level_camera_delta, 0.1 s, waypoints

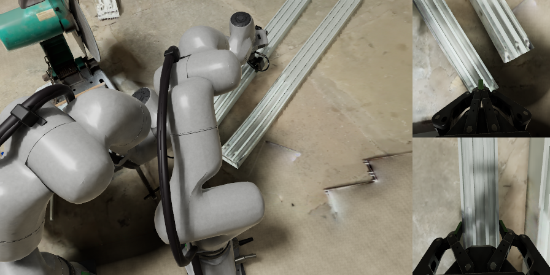R 176 1071 1021, 18 94 28, 85 0 -53, 91. L -54 1040 649, 38 90 20, 48 0 -88, 0. Camera 1107, 0 85 53, 100 0 0

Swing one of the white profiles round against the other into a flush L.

R500506500501499500499 L496502502500499500500
